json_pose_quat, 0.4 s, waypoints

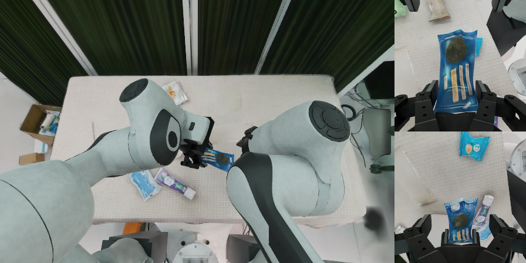R 298 -89 261, 7 25 -97, -96 28 0, 79. L 323 -3 206, -14 -47 -87, -96 29 0, 49. Camera 129 21 876, 37 1 -93, 4 -100 1
{"right": {"position": [0.298, -0.089, 0.261], "rotation": [0.104, -0.595, 0.793, 0.078], "gripper": 0.079}, "left": {"position": [0.323, -0.003, 0.206], "rotation": [0.204, 0.578, -0.775, 0.154], "gripper": 0.049}}

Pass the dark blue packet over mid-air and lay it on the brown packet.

{"right": {"position": [0.307, -0.053, 0.219], "rotation": [0.105, -0.595, 0.793, 0.078]}, "left": {"position": [0.322, -0.004, 0.206], "rotation": [0.205, 0.578, -0.775, 0.156], "gripper": 0.009}}
